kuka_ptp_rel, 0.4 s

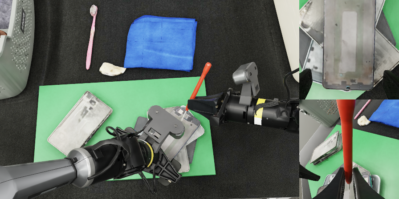R joints 10 108 -33 -68 -64 58, 308 -100 88, 34 89 -31, 60 -46 -65, 10. L joints -59 106 -59 18 31 -35, 206 -2 55, 25 -21 -95, -67 -75 -1, 88. Camera -4 -6 854, 39 1 -92, -6 -100 -3

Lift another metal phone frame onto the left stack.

R: PTP_REL {A1 0.56, A2 1.08, A3 1.12, A4 1.53, A5 -0.74, A6 -2.29}
R: GRIP(0.0)
L: PTP_REL {A1 0.04, A2 1.47, A3 1.01, A4 1.46, A5 -2.37, A6 -1.66}
L: GRIP(88.4)
